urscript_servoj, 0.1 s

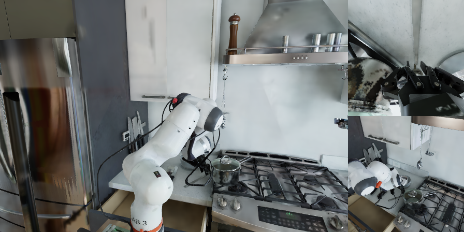R joints -36 41 32 -109 -69 148 81, 665 -74 41, 26 -23 -94, 59 81 -4, 44. Camera -510 -303 713, 91 35 -23, 36 -93 0
servoj([-0.6302, 0.7234, 0.5671, -1.9052, -1.2020, 2.5879, 1.4130])
rq_move(128)

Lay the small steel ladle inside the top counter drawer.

servoj([-0.6204, 0.7779, 0.5515, -1.8722, -1.2294, 2.6322, 1.4282])
rq_move(129)
